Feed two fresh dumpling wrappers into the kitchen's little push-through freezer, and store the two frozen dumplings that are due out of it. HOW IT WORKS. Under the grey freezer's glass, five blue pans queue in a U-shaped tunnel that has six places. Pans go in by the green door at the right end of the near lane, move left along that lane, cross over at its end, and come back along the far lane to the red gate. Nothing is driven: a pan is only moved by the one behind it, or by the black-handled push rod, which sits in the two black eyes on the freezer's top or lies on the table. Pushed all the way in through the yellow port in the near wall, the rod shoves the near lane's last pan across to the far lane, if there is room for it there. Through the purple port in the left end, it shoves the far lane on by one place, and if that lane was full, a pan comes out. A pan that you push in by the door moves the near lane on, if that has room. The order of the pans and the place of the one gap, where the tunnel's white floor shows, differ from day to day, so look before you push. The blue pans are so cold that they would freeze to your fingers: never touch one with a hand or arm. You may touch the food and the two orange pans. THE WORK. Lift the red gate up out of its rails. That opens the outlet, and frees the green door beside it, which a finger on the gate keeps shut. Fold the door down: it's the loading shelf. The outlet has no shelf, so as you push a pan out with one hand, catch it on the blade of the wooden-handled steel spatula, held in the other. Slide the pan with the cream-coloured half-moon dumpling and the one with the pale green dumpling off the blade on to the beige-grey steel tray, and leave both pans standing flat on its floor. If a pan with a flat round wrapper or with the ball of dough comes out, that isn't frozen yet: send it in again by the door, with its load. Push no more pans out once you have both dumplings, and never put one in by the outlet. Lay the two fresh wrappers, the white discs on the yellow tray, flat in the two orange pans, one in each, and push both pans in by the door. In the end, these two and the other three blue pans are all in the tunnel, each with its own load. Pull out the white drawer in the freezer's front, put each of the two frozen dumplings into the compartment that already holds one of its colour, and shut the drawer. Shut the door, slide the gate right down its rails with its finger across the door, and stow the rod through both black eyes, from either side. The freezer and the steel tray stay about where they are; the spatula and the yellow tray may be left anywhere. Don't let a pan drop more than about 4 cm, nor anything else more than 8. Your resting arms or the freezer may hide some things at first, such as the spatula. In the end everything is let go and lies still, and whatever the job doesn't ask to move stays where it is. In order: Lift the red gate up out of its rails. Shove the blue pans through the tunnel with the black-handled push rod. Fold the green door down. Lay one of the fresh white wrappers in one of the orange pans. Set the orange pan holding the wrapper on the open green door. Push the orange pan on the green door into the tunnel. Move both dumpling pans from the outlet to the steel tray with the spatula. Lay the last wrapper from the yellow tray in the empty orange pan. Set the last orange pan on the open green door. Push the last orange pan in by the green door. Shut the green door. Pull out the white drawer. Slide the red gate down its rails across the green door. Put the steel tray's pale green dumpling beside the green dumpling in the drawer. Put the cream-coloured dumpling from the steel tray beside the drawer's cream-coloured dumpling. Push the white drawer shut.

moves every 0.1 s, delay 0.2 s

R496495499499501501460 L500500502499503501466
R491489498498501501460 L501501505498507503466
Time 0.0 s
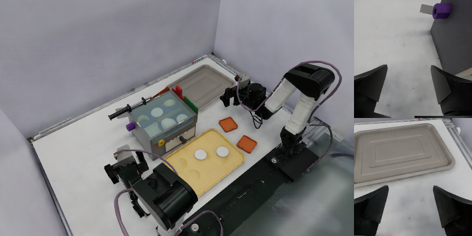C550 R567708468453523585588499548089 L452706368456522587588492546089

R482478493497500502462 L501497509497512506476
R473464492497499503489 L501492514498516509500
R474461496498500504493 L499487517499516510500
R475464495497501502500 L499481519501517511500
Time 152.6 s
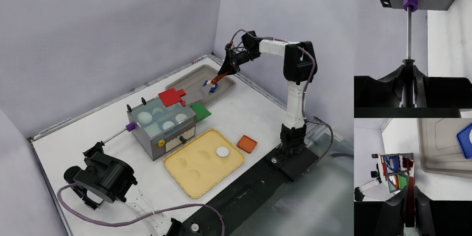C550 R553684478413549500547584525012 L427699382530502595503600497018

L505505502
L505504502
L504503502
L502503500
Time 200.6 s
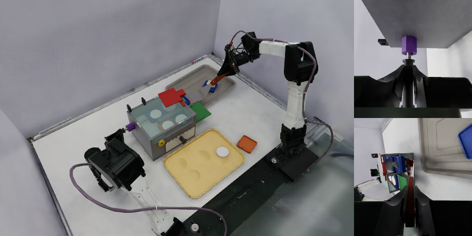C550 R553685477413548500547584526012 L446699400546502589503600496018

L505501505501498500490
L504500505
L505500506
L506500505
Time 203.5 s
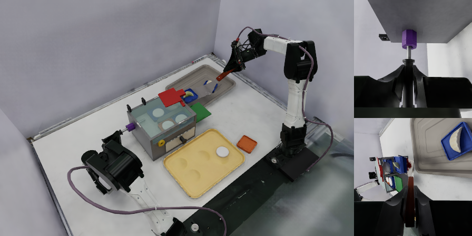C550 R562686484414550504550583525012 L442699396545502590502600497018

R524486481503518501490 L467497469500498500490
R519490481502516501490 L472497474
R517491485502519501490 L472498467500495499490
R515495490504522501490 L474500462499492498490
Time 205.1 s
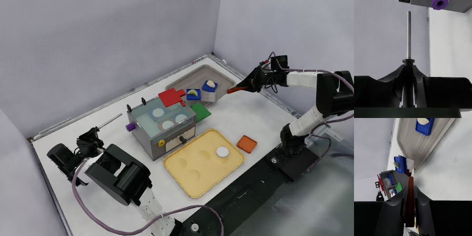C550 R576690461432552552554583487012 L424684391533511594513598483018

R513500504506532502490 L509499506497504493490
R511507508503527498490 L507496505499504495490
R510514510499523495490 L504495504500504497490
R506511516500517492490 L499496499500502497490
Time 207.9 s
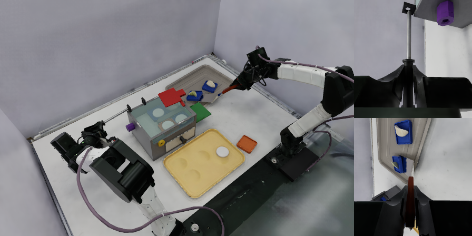C550 R570689461470575559569560459012 L428683396538515591520595476018

R527507489502502495490 L497497496
R526507490502502495490 L497498496
R526507490502502495490 L496497496
R523501492503501496490 L496497496
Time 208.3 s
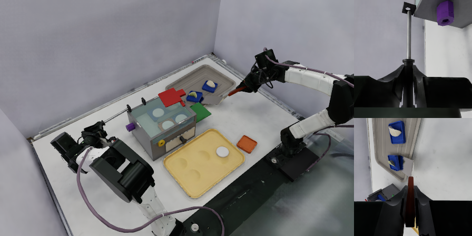C550 R576689457471575559569560458012 L428683396538515591520595476018

R520495494504501496490 L496497496
R516492497504501496490 L497497496
R513491499504501496490 L497497496
R511493502504502497490 L497497496
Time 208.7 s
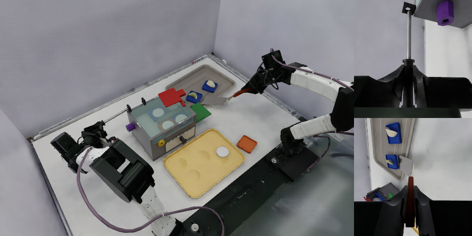C550 R581687454471575560569560459012 L428683396538515591521595476018

R510491503504502497490 L497497496
R510487505505502497490 L497497497
R510485505506502498490 L497497497
R509487508506503497490 L497496497
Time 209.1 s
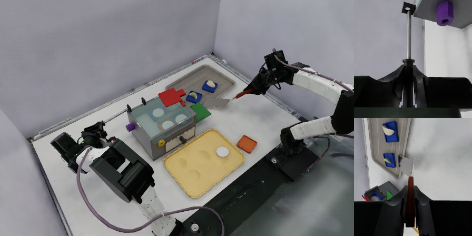C550 R583687452471576558569558458012 L428683396538515591521595475018

R507491511507504498490 L497496497
R505493511506504498490 L497496497
R505493512507504498490 L497496497
R505493512507504498490 L497497497
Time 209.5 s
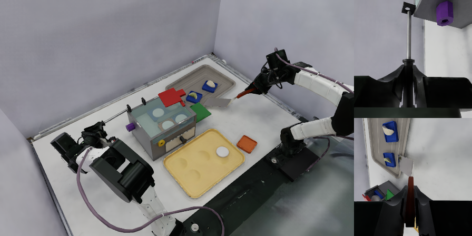C550 R585686452472576558569558457012 L428683396538515591521595475018

R505493512507504497490 L497497497
R505493512507504498490 L498497497
R505493512506504498490 L498497498
R505493511506504498490 L499497498
R505493511506504498490 L499497498
R505493512507504498490 L499497498
R505493511507504498490 L499497498
R505493511507504498490 L499497498
R504493511506504498490 L499497498
R504493511506504498490 L499497499
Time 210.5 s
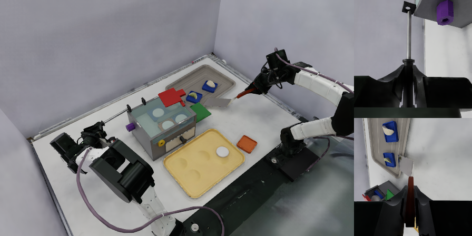C550 R585686452472576558569558457012 L428683396538515591521595476018

R504493511506504498490 L499498499
R505493512506504498490
R505493511506504498490
R504493511506504498490
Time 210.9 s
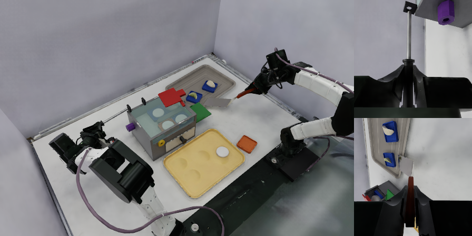C550 R585686452472576558569558457012 L428683395538514591521595476018

R504493511506503498490
R504493511506503498490
R504493511506503498490
R503493511506503498490
R506486512507500500490 L502501503500501500490
R508479513508497501490 L505502505501502500490
R514469518509492505490 L507502507501504500490
R517461521509487508490 L509503509501505500490
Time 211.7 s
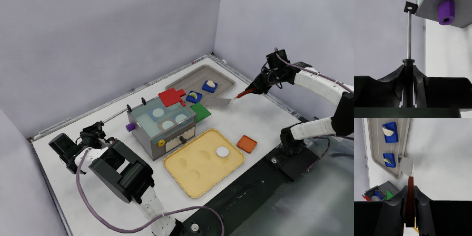C550 R585686452472576559569558457012 L427682395538514591522595476018

R509461527511482510490 L508504510500504500490
R497465531512477510490 L510504510499504499490
R487477523510478508490 L510505508499503499490
R474484524510478507490 L508504506
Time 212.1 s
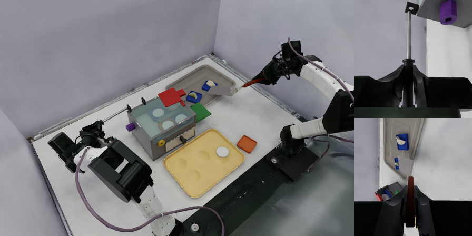C550 R592676460463570562565567464012 L427682396540513591521595477018

R466488526511480506490 L506504504
R461490533512481506490 L505504504
R467491529511485505490 L505504504
R466491529511485506490 L505504504
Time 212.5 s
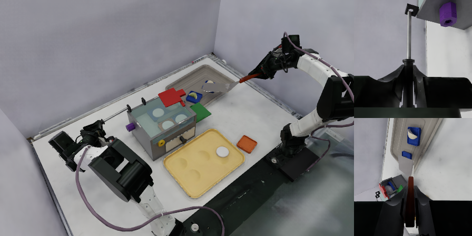C550 R586675466448565555566572477012 L428682397541513590521595477018

R466490531511486506490 L505504504
R460491535511484507490 L506504504
R457494536510484507490 L505504504
R457495534510484507490 L505504504
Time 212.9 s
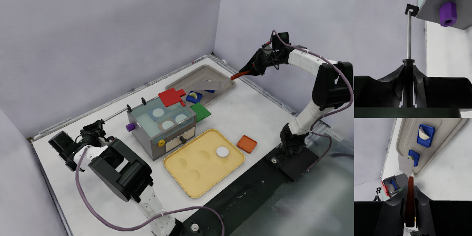C550 R577676474438561549564575487012 L428682397541514590520595476018

R457494533510484507490 L505504504
R456493531510485507490 L505504504
R454493528509485507490 L505504504
R454495524507486507490 L505504504
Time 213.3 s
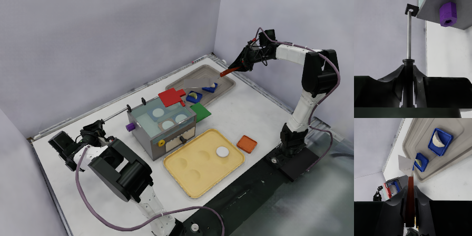C550 R565679484429557541561579497012 L428682397541514590520595476018

R453497517506489507490 L505502503
R452501511504492506490 L504501503
R458501505503495505490 L503500502
R457501499502496505490 L502500501
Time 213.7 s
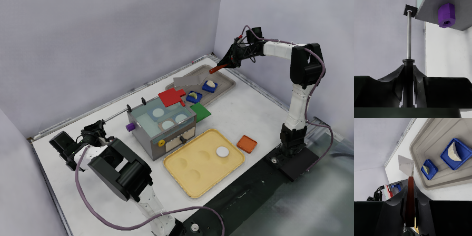C550 R553681490422553533558582505012 L429683397542513590521595476018

R457502497503497505490
R460502497503498504490
R457503497503498504490
R455503498503499504490
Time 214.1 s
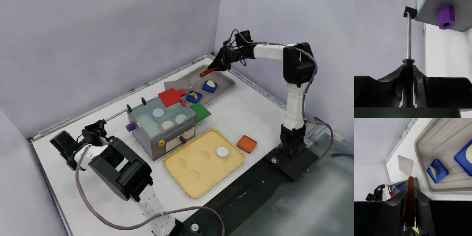C550 R540684488418551527555583508012 L429683398542513590521595476018

R459500501504500505490
R457499501505500505490
R456498500505500505490
R458497502505500505490
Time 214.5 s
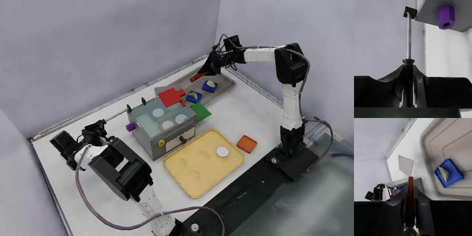C550 R528688483416550522553584509012 L429683398542513590521595476018

R456499500504500505490
R455501498504500505490
R459501500504501505490
R457502499504501505490
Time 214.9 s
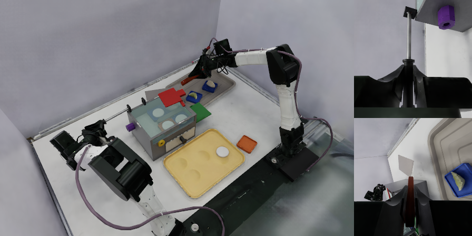C550 R517691480414548518551586511012 L429683398542513590521595476018

R456501499504501505490
R465497503505502505490
R463498501505503504490
R461500500505504504490
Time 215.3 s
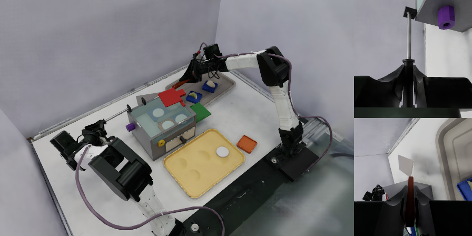C550 R505695477413547515549586512012 L429683398543513589521595476018

R467497503505504504490
R464500501504504504490
R463502499504504504490
R465506501504505502490
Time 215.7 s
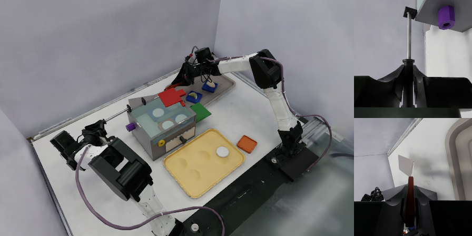C550 R496698474413547515549586513012 L429683398543513589521595476018

R469510499503504500490
R479506500502504500490
R483505503504504499490
R486506505505503499490
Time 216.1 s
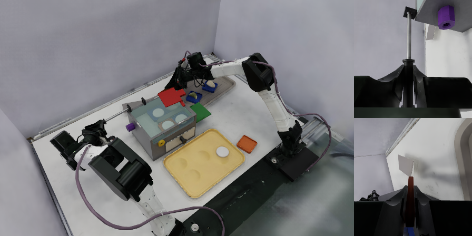C550 R487703471414548514550586513012 L429683398543513589521595476018

R487504505505503499490
R487507503505502499490
R488508501505502499490
R489504502505502500490
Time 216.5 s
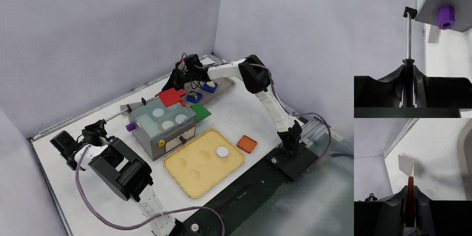C550 R484706471414549515551585513012 L429683398543513589521595476018

R490501504506502501490
R490499506507502502490
R491501507507502501490
R492503506506502501490
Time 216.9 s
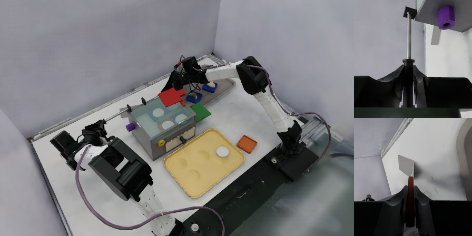C550 R483709470415551515553584513012 L429683398543513589521595476018

R493501505505502501490
R495499503504501501490
R495499503504501501490
R495499503504501501490
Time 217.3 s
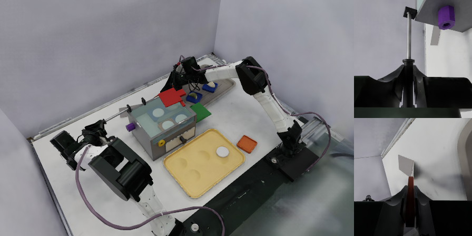C550 R482709471415550516552584513012 L429683398543513589521595476018

R495499503504501501490
R495499503504501501490
R495499503504502501490
R495499503504501501490
R496499503504501501490
R497499503503501501490
R497499503503501501490
R497499503503501501490
R498499503503501501490
R497499503503501501490
R497499503503501501490
R497499503503501501490
R498499503503501501490
R498499503503501501490
R498499502
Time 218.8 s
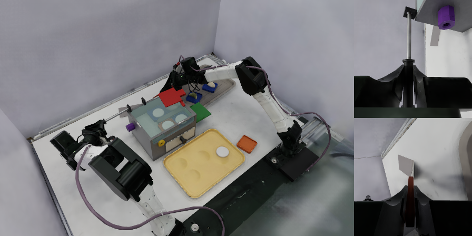C550 R482709471415550516552584514012 L429683398543513589521595476018

R498499502
R498499502
R498499502
R498499502
R498499502
R498499502
R498499502
R498499501
R499499501
R499499501
hold
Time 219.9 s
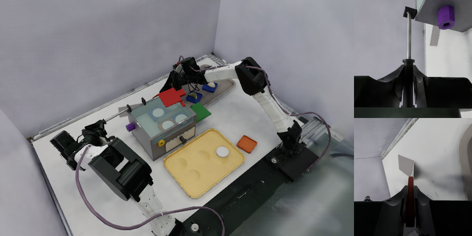C550 R481709471415549517552584515012 L429683398542514590521595476018

hold
R499499501501501500540 L504500505
R499499501501501500540 L508501510
R500499501501501500540 L514503516499501500490
R501501501500501499509 L518505521498502499490
R501502500500501499505 L519504523498502499490
